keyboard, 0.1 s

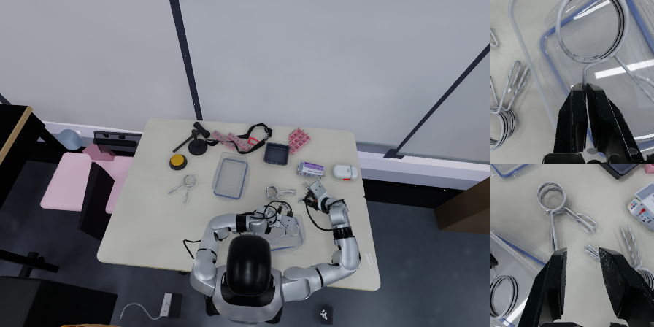R 257 1035 431, -46 71 53, 76 2 65, 29. L 149 1110 344, 44 90 5, -31 20 -93, 4. Camera 1175, 0 87 49, 100 -1 0

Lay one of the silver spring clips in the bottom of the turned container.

L> f2 x4
